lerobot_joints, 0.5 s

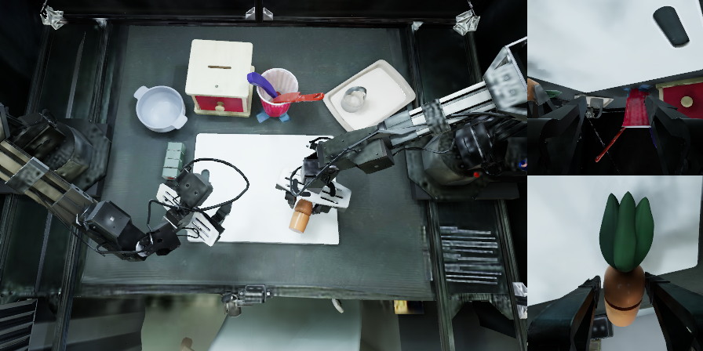R joints 11 9 27 16 47 112, -124 -109 62, -24 7 -97, -35 -94 2, 37. L joints -39 13 26 59 64 -126, -103 83 100, 57 -52 -64, 64 76 -5, 57. Camera -240 -10 775, 26 -1 -97, 1 -100 1
{"right_j1.pos": 10.9, "right_j2.pos": 8.7, "right_j3.pos": 27.2, "right_j4.pos": 16.0, "right_j5.pos": 46.6, "right_j6.pos": 112.5, "right_grip.pos": 61, "left_j1.pos": -39.0, "left_j2.pos": 13.5, "left_j3.pos": 26.1, "left_j4.pos": 58.7, "left_j5.pos": 63.7, "left_j6.pos": -125.5, "left_grip.pos": 93}

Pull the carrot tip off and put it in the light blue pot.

{"right_j1.pos": 5.5, "right_j2.pos": 14.0, "right_j3.pos": 17.3, "right_j4.pos": 13.5, "right_j5.pos": 47.5, "right_j6.pos": 125.6, "right_grip.pos": 0, "left_j1.pos": -39.7, "left_j2.pos": 20.4, "left_j3.pos": 17.0, "left_j4.pos": 57.7, "left_j5.pos": 62.8, "left_j6.pos": -119.3, "left_grip.pos": 94}
